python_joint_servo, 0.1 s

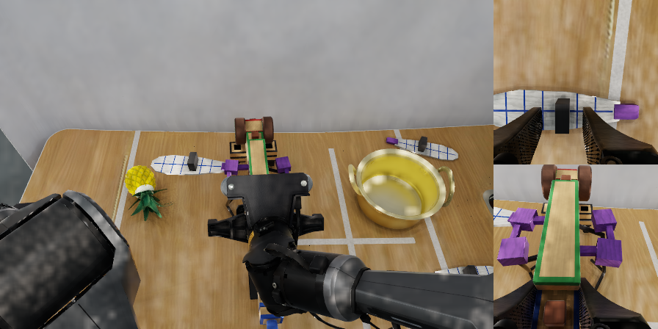R joints 56 82 -34 -74 40 112, 270 20 119, 77 6 -64, 7 -100 -1, 31. L joints 50 90 -40 -21 36 62, 198 344 32, 20 2 -98, 10 -99 0, 36. Camera -51 43 661, 60 0 -80, 0 -100 0
right.servo_j([0.984, 1.426, -0.589, -1.288, 0.705, 1.952])
right.gripper.move(0.031)
left.servo_j([0.867, 1.563, -0.701, -0.374, 0.632, 1.089])
left.gripper.move(0.036)

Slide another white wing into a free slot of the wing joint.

right.gripper.move(0.019)
left.servo_j([0.852, 1.600, -0.690, -0.400, 0.583, 1.120])
